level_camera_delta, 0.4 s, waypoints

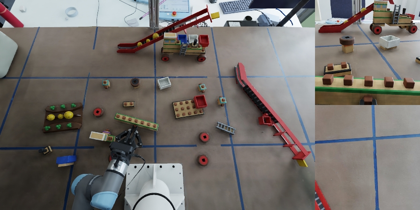R 802 486 271, -10 100 0, 100 10 -1, 88. L -107 663 98, 23 44 87, 97 1 -26, 13. Camera 699, 1 95 32, 100 -1 0

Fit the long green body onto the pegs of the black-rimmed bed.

L500515499500500500487
